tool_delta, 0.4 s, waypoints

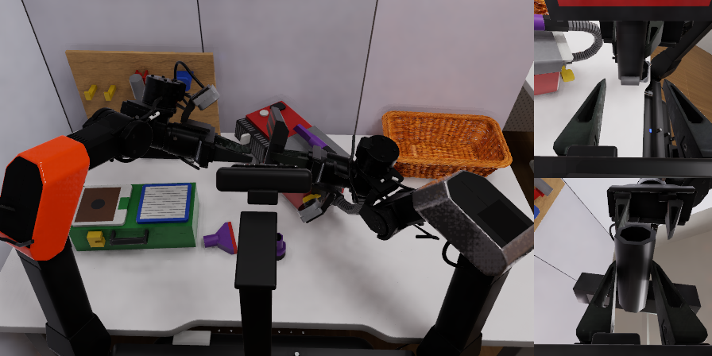R 20 580 644, -96 -17 21, -11 -50 -86, 29. L -44 585 634, 96 26 -5, 8 -43 -90, 50. Camera 859, 0 71 70, 100 0 0

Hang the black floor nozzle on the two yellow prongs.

R500500500500500500485 L502498547498494500501
